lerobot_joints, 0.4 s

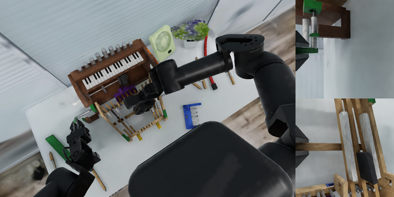R joints -66 -39 101 -105 -44 38 21, 357 -27 39, -1 49 -87, 100 -1 -2, 14. L joints -57 67 -109 -118 -102 17 -53, 435 248 104, 84 0 -54, 1 100 1, 12. Camera 163 28 848, 26 -16 -95, -52 -85 0
{"right_j1.pos": -65.7, "right_j2.pos": -39.2, "right_j3.pos": 101.1, "right_j4.pos": -104.7, "right_j5.pos": -44.1, "right_j6.pos": 37.9, "right_j7.pos": 20.8, "right_grip.pos": 13, "left_j1.pos": -57.0, "left_j2.pos": 66.5, "left_j3.pos": -109.0, "left_j4.pos": -118.5, "left_j5.pos": -101.9, "left_j6.pos": 16.7, "left_j7.pos": -53.3, "left_grip.pos": 11}

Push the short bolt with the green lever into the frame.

{"right_j1.pos": -65.7, "right_j2.pos": -39.2, "right_j3.pos": 101.1, "right_j4.pos": -104.7, "right_j5.pos": -44.1, "right_j6.pos": 37.9, "right_j7.pos": 20.8, "right_grip.pos": 0, "left_j1.pos": -57.1, "left_j2.pos": 65.0, "left_j3.pos": -109.0, "left_j4.pos": -119.0, "left_j5.pos": -101.9, "left_j6.pos": 16.5, "left_j7.pos": -55.1, "left_grip.pos": 0}
